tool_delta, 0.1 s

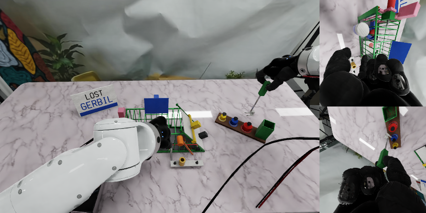R 389 379 465, -19 98 -1, 2 -1 -100, 16, tips 3 -134 193, -3 -166 192, 4 -124 128, 12 -119 122, 28 -129 114. L -24 468 264, -30 95 4, 58 15 80, 38, tips -32 132 187, -31 178 186, -11 135 117, 3 131 110, 8 131 91. Camera 615, 1 73 69, 100 -1 0

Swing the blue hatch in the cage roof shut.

R519522480504501524484t500500500i500500500 L545530460498481480506t499499500i500501500m500500500
